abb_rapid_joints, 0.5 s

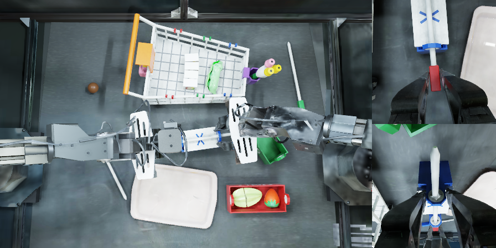R joints -17 1 35 13 34 147, 76 -94 71, -4 34 -94, -99 -13 0, 25. L joints 7 5 33 6 21 -6, 56 47 76, 9 -50 -86, -99 -13 -3, 13. Camera 0 1 862, 14 -1 -99, 0 -100 1
T_ROB_R: MoveAbsJ [-17.0,1.4,35.5,13.4,34.0,146.6], vmax, fine, tool0;
T_ROB_R: g_MoveTo 25.5;
T_ROB_L: MoveAbsJ [6.7,5.1,32.9,6.3,21.3,-6.2], vmax, fine, tool0;
T_ROB_L: g_MoveTo 12.9;

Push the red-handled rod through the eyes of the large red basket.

T_ROB_R: g_MoveTo 11.2;
T_ROB_L: MoveAbsJ [6.5,-5.0,45.6,7.5,18.8,-7.6], vmax, fine, tool0;
T_ROB_L: g_MoveTo 0.0;
